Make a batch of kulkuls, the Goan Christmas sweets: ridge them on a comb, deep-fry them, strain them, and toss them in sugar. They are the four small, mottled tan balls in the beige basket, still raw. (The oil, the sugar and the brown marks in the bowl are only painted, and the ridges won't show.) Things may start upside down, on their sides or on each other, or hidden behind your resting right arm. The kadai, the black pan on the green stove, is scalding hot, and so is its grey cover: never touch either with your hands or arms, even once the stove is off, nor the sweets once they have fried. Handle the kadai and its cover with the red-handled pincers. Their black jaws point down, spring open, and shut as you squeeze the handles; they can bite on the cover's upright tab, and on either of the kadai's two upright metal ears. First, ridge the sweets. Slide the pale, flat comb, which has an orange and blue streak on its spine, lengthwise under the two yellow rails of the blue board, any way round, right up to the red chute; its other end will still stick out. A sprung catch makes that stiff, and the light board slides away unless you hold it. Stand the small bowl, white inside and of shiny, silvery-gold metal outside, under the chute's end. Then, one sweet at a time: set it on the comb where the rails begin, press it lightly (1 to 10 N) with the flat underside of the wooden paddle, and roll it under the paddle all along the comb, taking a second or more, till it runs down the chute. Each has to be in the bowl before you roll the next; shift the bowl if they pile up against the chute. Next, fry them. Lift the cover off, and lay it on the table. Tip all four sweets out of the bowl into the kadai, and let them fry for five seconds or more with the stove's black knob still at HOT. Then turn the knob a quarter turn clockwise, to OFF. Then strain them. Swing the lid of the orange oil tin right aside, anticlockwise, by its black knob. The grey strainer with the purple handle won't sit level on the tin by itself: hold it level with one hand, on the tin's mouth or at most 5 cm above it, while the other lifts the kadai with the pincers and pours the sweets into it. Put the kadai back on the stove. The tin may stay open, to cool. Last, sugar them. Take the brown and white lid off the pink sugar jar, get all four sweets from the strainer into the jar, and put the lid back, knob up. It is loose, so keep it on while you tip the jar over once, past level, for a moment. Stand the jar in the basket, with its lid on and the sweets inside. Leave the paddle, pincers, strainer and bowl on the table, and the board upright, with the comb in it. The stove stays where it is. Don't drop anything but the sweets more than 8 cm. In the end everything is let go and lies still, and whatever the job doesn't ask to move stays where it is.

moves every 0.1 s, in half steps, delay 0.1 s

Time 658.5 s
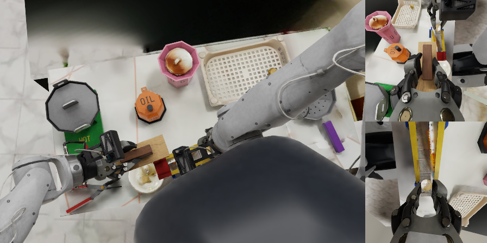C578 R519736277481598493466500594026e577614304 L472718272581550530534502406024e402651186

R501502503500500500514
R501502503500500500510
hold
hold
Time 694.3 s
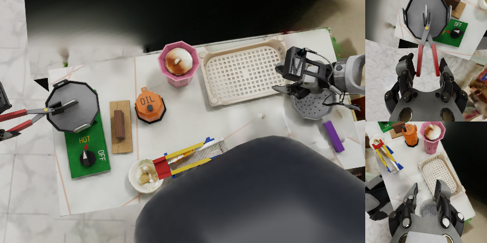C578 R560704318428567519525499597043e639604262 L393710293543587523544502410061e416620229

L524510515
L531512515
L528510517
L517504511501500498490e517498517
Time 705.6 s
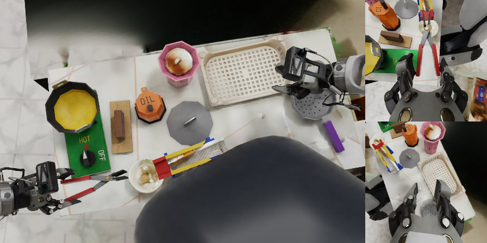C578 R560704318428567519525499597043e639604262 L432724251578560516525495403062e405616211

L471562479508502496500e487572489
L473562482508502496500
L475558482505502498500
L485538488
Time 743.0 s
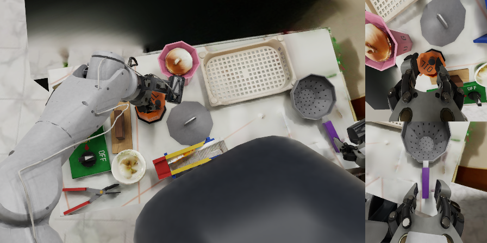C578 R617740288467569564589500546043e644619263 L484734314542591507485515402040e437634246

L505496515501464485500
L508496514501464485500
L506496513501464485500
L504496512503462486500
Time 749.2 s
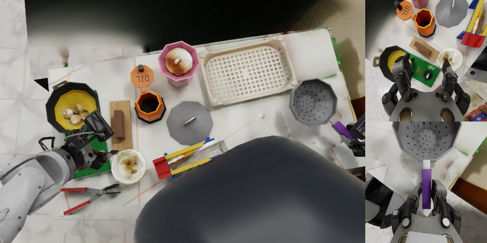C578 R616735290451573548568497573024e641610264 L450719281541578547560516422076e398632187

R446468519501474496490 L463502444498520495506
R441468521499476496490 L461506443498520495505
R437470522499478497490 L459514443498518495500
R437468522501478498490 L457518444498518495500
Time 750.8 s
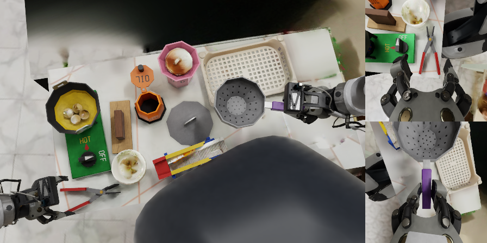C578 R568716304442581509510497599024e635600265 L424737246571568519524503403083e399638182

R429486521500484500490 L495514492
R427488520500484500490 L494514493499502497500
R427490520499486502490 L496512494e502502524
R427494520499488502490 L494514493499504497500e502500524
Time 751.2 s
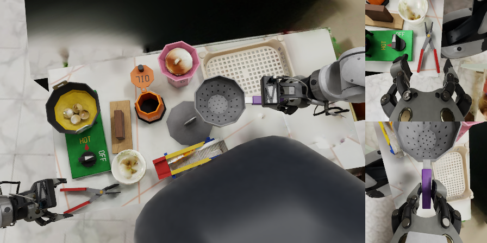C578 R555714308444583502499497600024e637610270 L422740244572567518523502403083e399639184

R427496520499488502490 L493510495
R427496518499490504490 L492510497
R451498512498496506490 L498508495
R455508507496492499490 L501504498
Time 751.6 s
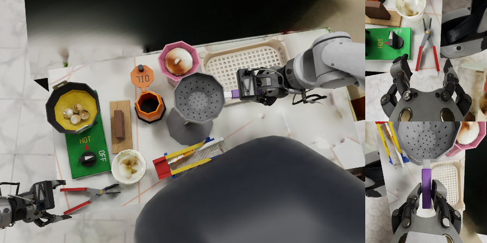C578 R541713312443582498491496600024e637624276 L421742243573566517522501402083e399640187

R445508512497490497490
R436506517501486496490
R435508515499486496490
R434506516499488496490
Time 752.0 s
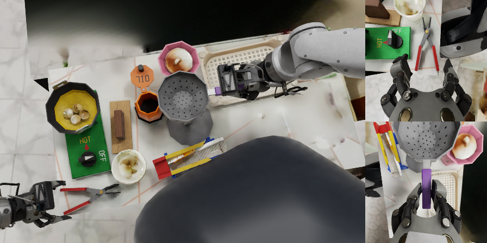C578 R530714315444582493485498599024e623616288 L421742243573566517522501402083e399640187

R434504518501486496490
R434504516501486498490 Le500496513
R434504516499488497490e433506533 Le500496513
R461502509499494497490e462508518
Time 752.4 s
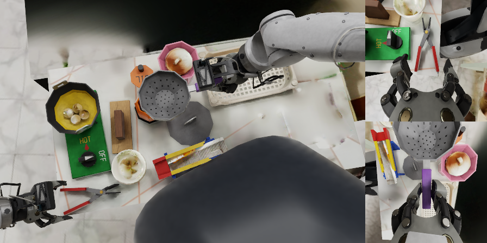C578 R517715319446584488477499597024e608613297 L421742243573566517522501402083e399640188

R468502507500496500490
R465504508500494500490
R471500504
R475502504
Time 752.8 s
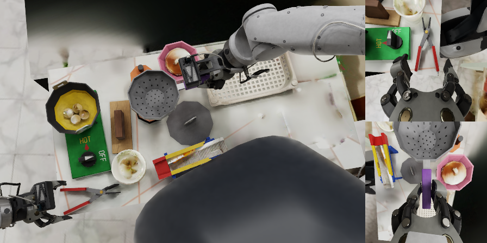C578 R511715321448584486473499596024e600614301 L421742243573566517522501402083e399639188

R475504506500496500490
R480500503
R484502503
R484506503500498500490
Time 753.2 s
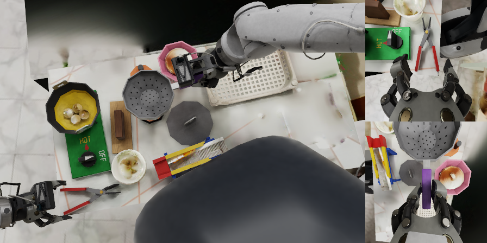C578 R507716322448584485471499596024e596615302 L421742243573566517522501402083e399639188

R487508502
R492510499
R496506499
R496506501
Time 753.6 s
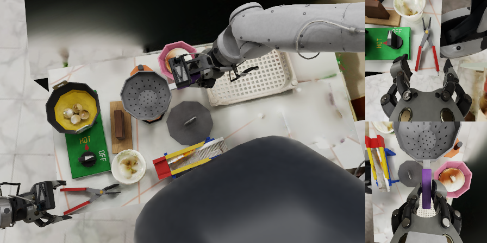C578 R506718322449584485471500596024e594616303 L421742243573566517522501402083e399639188

R493508502 Le500496511
R494506500 Le500496511
R494506500
R493508502499498502490
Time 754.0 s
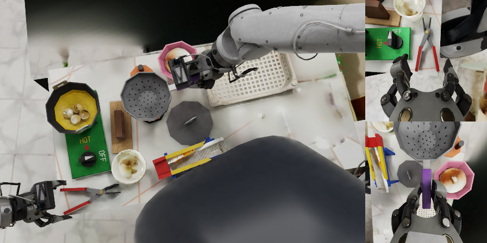C578 R505720322449584485471500596024e593617303 L421742243573566517522501402083e399638189

R496504501
hold
R496498499
R496498501
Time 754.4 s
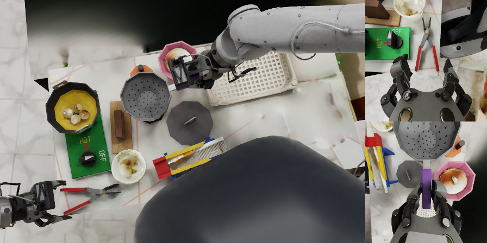C578 R505721322448584484470500595024e593618303 L421742243573566517522501402083e399638190

R496498501
R496498499
R496498499
R496496499
R496496499
R496498499
R496498499
R496496499
R496496499
R496498499
R496498501
R496496501
R496496499 L508520501
R496496499 L518540504
R496496499 L525552501
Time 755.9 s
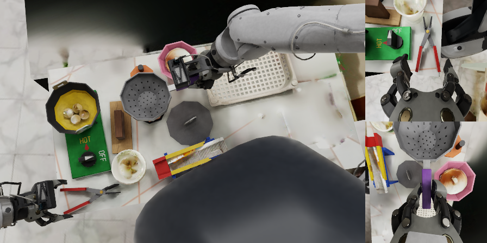C578 R505721322449584484470500595024e592618303 L422744244573566517522502402083e399640191

R497496501 L525550501
R497496501 L515530499498502499474
L506512496498502499474
L501508492497500501482
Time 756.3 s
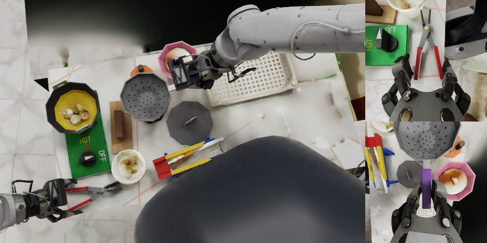C578 R505721322448584484470500595024e592618303 L426751246574565517522502402070e401644195

L500510489497500501494
L500510489
L500510489
L500510489
L500486489497502501506
L500462489
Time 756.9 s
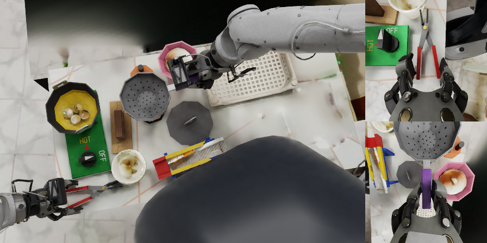C578 R505721322448584484470500595024e592618303 L426750245574565517521501402062e401644194

L492440504499498502500
L489436513501496503500
L487436519502494501500
L484436522502494501500
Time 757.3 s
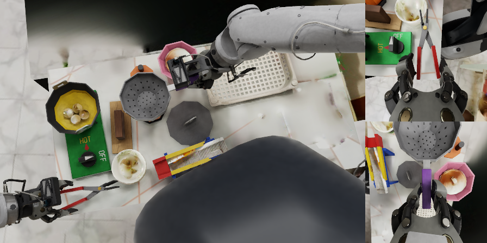C578 R505721322448584484470500595024e592618303 L425740245573566517523500403061e399637189

L482436525501494503500
L482438525501494503500
L478444532501492503500
L471450538501490503500
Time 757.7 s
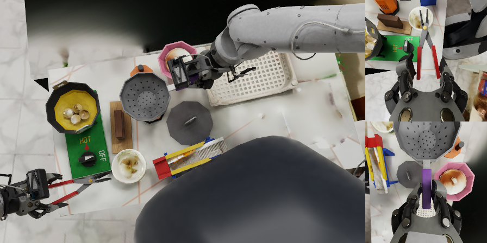C578 R505721322448584484470500595024e592618303 L421728250571567520527500404061e398631184

L466464545501488504500
L461478550500486506500
L462490552499486504500
L461496554499486504500e504494546
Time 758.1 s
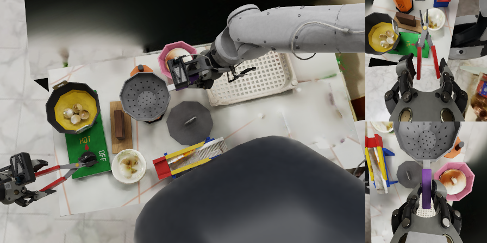C578 R505721322448584484470500595024e592618303 L414722259567569526536500407061e398629186

L476502530499492504500e504490536
L478502524499496504500
L475502527499492504500
L478500530499492504500
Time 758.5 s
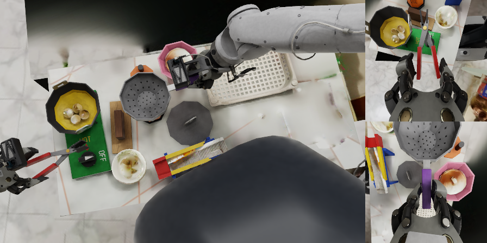C578 R505721322448584484470500595024e592618303 L409721267564571530542501409061e399629193

L487502519
L490502516500496500500e505490527
L489502513500496500500e506486525
L486502510497498503500
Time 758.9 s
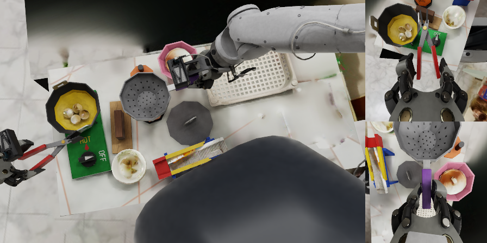C578 R505721322448584484470500595024e592618303 L406721271562571532545501411061e400628197

L490500511499496502500
L491500512
L491500512499496502500e506490519
L491500512e506488524
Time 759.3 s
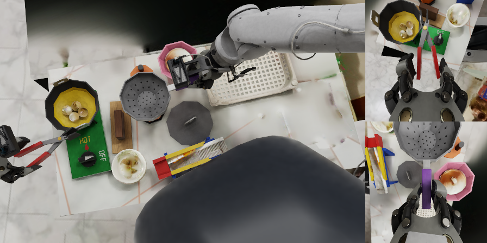C578 R505721322448584484470500595024e592618303 L404722273561572533548501412061e400628200

L493500506
L494498504
L497498503
hold
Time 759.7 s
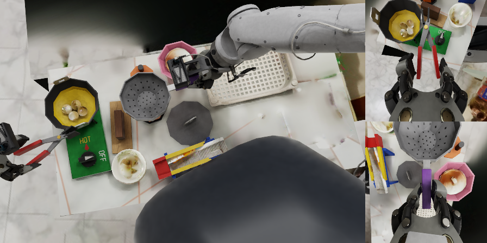C578 R505721322448584484470500595024e592618303 L403722274560573533548500412061e401627203

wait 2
L494498493
L490496486
L483492488502504501500
L482492496504508501500
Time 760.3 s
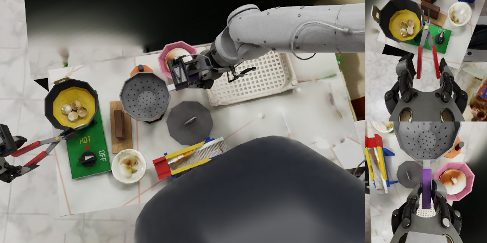C578 R505721322448584484470500595024e592618303 L402721273560573533547501412061e401626203

L485496501504508501500e509496527
L492500499e509494527
L491500501499504502500
L491498507502506501500
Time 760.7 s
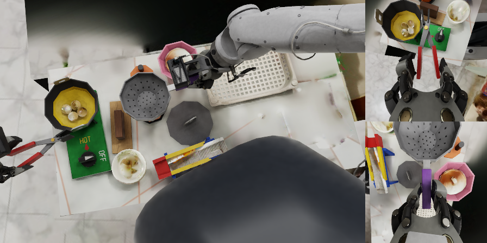C578 R505721322448584484470500595024e592618303 L399719273561572532543503410061e402626206

L493500508502508501500
L494502504
hold
L499504497
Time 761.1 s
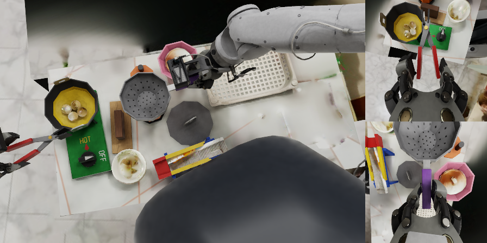C578 R505721322448584484470500595024e592618303 L397718275562572531540505408061e403627209

L501504496
L501504496
L501504496
L501502496
L501502496e502494507
L501502496
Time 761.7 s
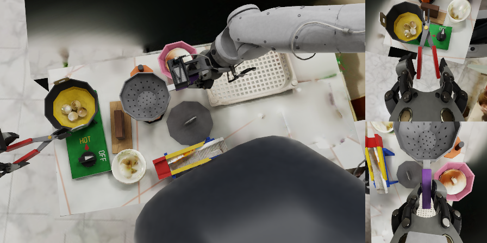C578 R505721322448584484470500595024e592618303 L397719275562572531540505409061e403628210

L503502497
L503502499
hold
hold
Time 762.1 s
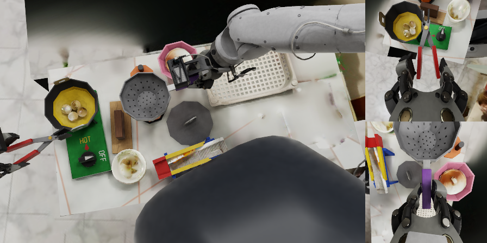C578 R505721322448584484470500595024e592618303 L397719275562572531540505408061e404627211

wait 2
L496500505502504501500
L490498511504508501500
L486500514502508501500
L487502512502508501500
L497506509
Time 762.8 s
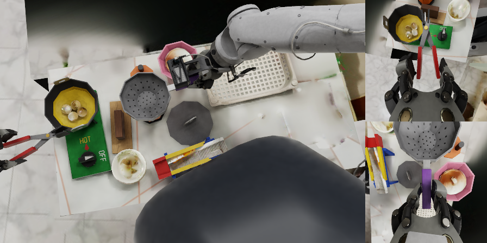C578 R505721322448584484470500595024e592618303 L396718277564571529535507407061e406631214

L505508510
L517510511
L526512511
L530514511
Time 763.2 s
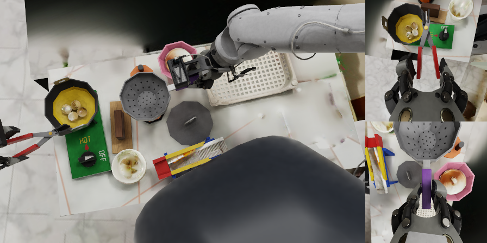C578 R505721322448584484470500595024e592618303 L398720279564572528534507406061e407633216

L527512512
L527514512
L527512514
L519506507499500497490
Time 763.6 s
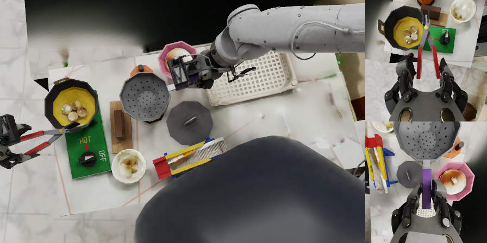C578 R505721322448584484470500595024e592618303 L403723282564572529534507406061e407632217

L510502502495498496490
L503500497492494497473
L501500496492494497476
L498498499496496499460e504494508
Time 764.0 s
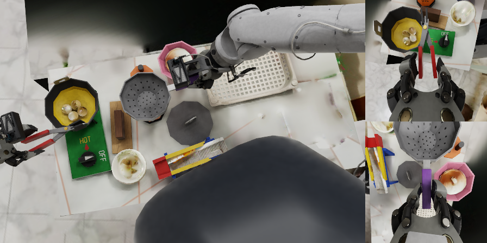C578 R505721322448584484470500595024e592618303 L405724282565571527536503407042e407632217

L496498501500498500464e504494508
L498500499499500502468
L498500499500500500468
L498500499500500500469
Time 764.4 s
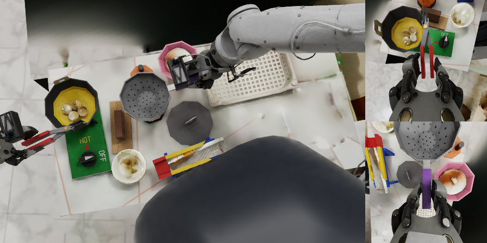C578 R505721322448584484470500595024e592618303 L405724282565571528537502407033e408632218

L498484499
L500468500
L497458501
L497458503
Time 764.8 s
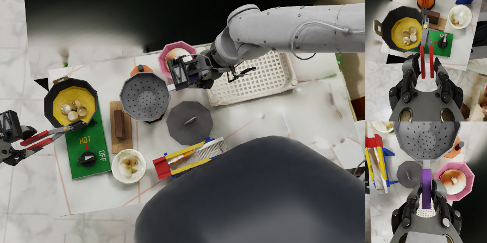C578 R505721322448584484470500595024e592618303 L405721282565571527537502407033e407629218

L497474501
L497488501
hold
hold
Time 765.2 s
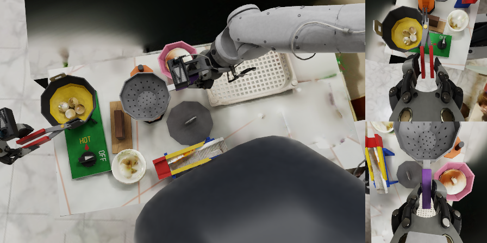C578 R505721322448584484470500595024e592618303 L405716282565571527537502407033e407624216

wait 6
L511476500500496500490
L520454499501492503490
L534438500506488502490
L546438497506484502490
L551440495504484501490e499424444
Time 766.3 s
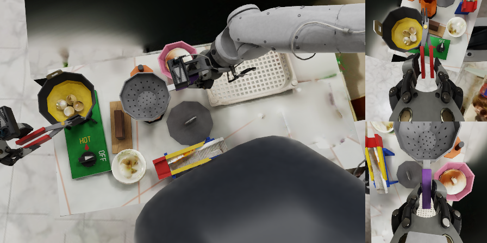C578 R505721322448584484470500595024e592618303 L409709281560573533544503410033e404614208

L553440496506484502490e508428450
L550446493505484504490
L550448493503486503490
L558462498502492513490
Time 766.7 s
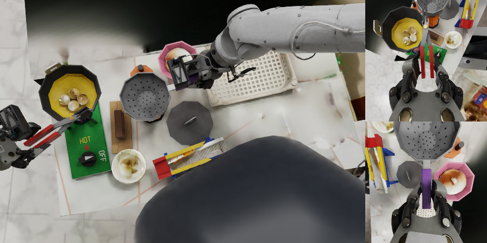C578 R505721322448584484470500595024e592618303 L419698280554573542555507417033e405601197

L566476501502498524490
L568482499499502532490
L564484500500502536490
L560482499499502538490
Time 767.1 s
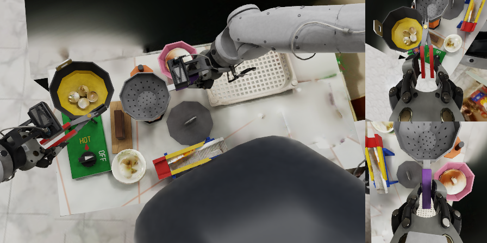C578 R505721322448584484470500595024e592618303 L431693280538582544556518419033e410590193

L556482497498504540490
L555482501498504540490e548452526
L555484501498502540490e550458531
L555484501499504538490
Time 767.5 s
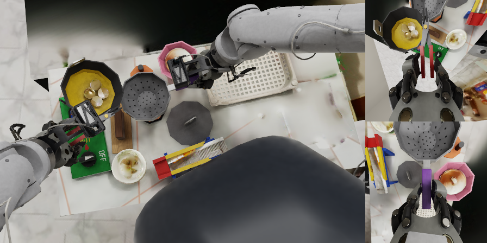C578 R505721322448584484470500595024e592618303 L441690280512590543549532419033e421579198

L553486500500504536490
L551490501500502536490
L551492501497504537490
L551492501497504537490
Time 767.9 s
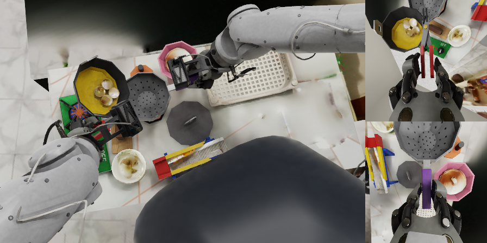C578 R505721322448584484470500595024e592618303 L451687280488590542539543418033e434572207

L550492503500504536490
L546496502499504532490e571500551
L539498504498502529490e562506546
L537500503499502525490
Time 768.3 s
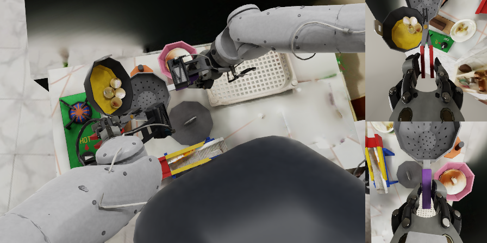C578 R505721322448584484470500595024e592618303 L460686280467585541526550417033e450569218

L537500505499502525490
L535500504499502525490
L537500505502502524490
L535502502499502525490
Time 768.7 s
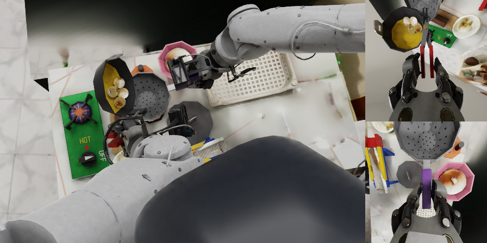C578 R505721322448584484470500595024e592618303 L467685281452578541517553417033e464571225

L535502502499502525490e548532539
L537502505500500523490e538538542
L537504503498500523490
L523504502500502513490
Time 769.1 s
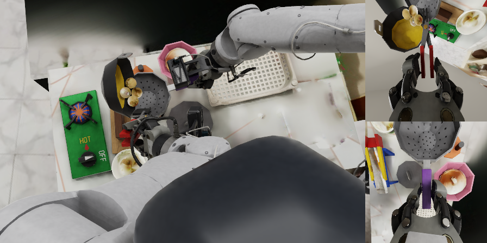C578 R505721322448584484470500595024e592618303 L473685281439568540507555417033e474576231

L510504502
hold
hold
hold
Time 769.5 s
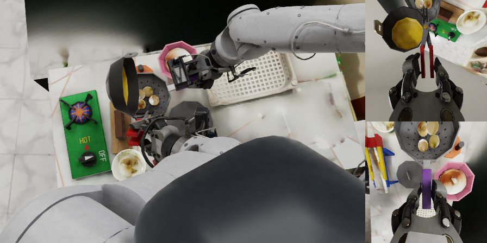C578 R505721322448584484470500595024e592618303 L476685281437566541504555417033e478578233

hold
L479500499501500485490
L458498498500500470490
L442494496500496464490e360480468
